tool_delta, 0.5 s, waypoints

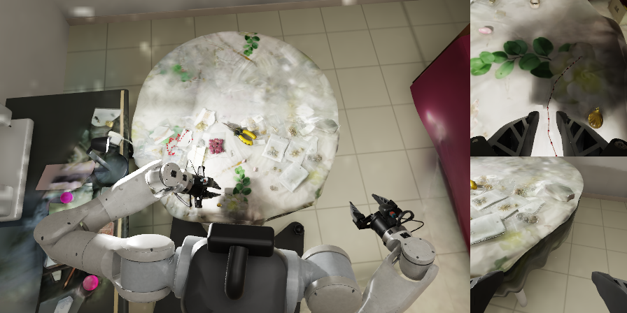R 433 1023 206, -25 59 77, 95 -1 31, 82. L -61 1120 265, 64 76 -3, -5 0 -100, 18. Camera 1140, 0 94 34, 100 -1 0

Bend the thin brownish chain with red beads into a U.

L495502506502500496501
